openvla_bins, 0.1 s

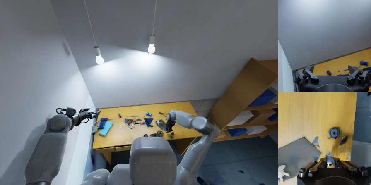R 301 421 1234, -4 70 71, 18 70 -69, 16. L -323 130 845, 23 -13 96, 96 18 -21, 89. Camera 1212, 1 -70 -71

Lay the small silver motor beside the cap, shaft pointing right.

128 131 129 128 130 131 1 128 128 128 128 128 128 255
